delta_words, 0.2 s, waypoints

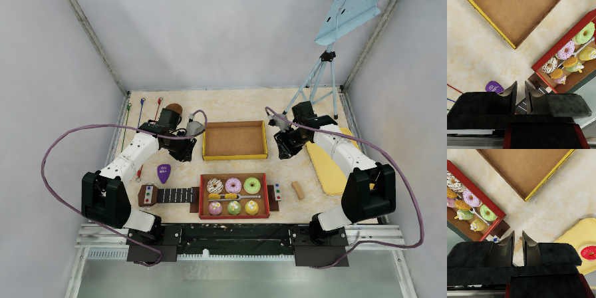R 193 829 445, -43 87 22, 72 18 67, 16. L -177 831 437, 42 88 22, 72 -17 -67, 17. Camera 960, -4 87 50, 100 4 0

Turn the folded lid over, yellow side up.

R left 7 up 6 away 37 tipaway 8 ccw 15 tipleft 8 close 1 L right 8 up 8 away 40 tipaway 8 cw 14 tipright 8 close 1
